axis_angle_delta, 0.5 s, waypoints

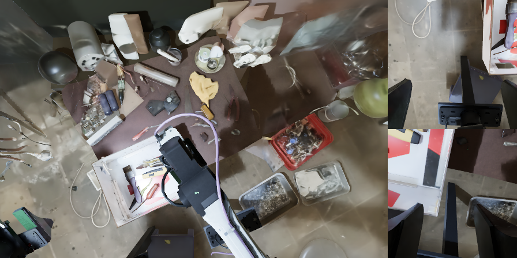R 288 -146 278, 40 11 -91, 25 -97 0, 49. L 275 271 405, 48 3 -87, 2 -100 -2, 87. Camera 267 -167 990, 16 -6 -99, -37 -93 0

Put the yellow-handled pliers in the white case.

done
